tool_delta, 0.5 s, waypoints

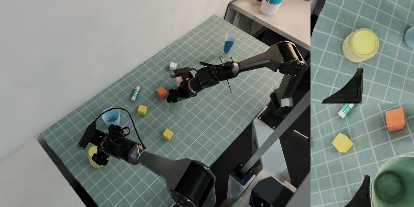R 96 857 581, -38 90 21, 85 25 47, 73. L -173 833 356, -26 89 38, 44 -24 87, 85. Camera 985, 0 84 54, 100 0 0

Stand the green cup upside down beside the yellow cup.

R534477468531478534493 L490583459472478462501
